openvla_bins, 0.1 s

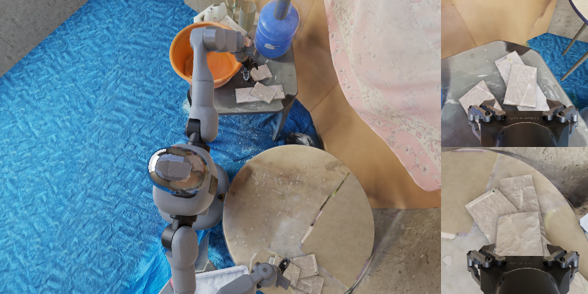R 342 657 1326, 49 36 79, -46 88 -11, 102. L 209 -424 1524, 46 39 80, -38 90 -22, 102. Camera 1532, 0 -24 -97

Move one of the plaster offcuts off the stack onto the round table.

128 128 129 128 128 128 255 128 128 128 128 128 128 255
